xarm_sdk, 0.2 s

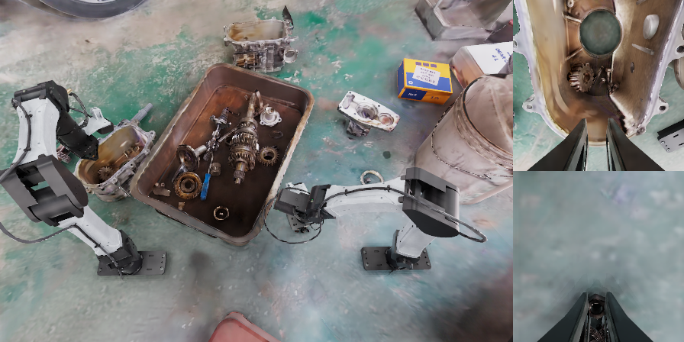R 136 -118 17, 24 5 -97, 28 -96 2, 16. L 288 513 180, -1 0 -100, -58 -81 0, 19. Camera -170 23 928, 47 0 -88, -2 -100 0
right.set_servo_cartesian([136.0, -118.0, 17.5, 178.8, -13.9, 16.8])
right.set_gripper_position(136)
left.set_servo_cartesian([288.2, 512.7, 179.7, 179.7, 0.3, -35.8])
left.set_gripper_position(160)

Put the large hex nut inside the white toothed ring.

right.set_servo_cartesian([139.6, -111.2, 57.9, 184.9, -18.1, 15.6])
right.set_gripper_position(0)
left.set_servo_cartesian([288.2, 512.7, 179.8, 179.8, 0.2, -35.8])
left.set_gripper_position(149)
